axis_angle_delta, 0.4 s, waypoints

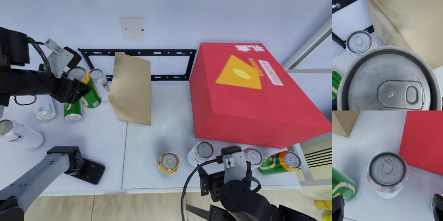R 134 -137 199, 62 40 -67, 54 -84 -1, 93. L 214 325 261, 62 -15 -77, -22 -98 1, 67. Camera 7 0 693, 44 9 -89, 32 -95 6

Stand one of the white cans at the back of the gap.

right position: 0.0 0.0 0.0; gripper: 9.2
left position: 3.6 -1.6 10.2; rotation: 0.33 -0.88 0.35 7.0; gripper: 2.6
